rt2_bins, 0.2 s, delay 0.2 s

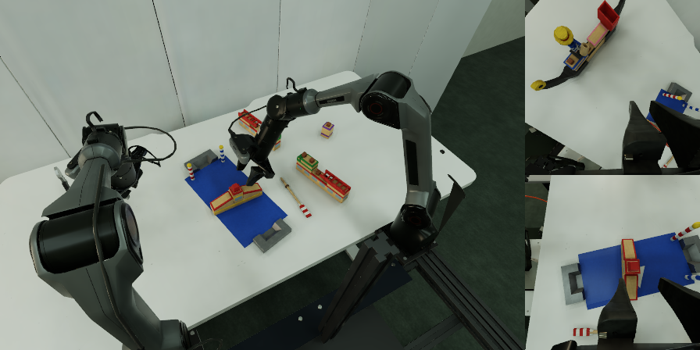R 341 -22 110, 1 49 -87, 100 -2 0, 56. L 371 274 195, 29 7 -95, 63 -76 14, 25. Camera -179 207 804, 55 -30 -78, -48 -88 0

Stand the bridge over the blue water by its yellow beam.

0 128 128 128 128 128 128 108 128 128 128 128 128 128 190
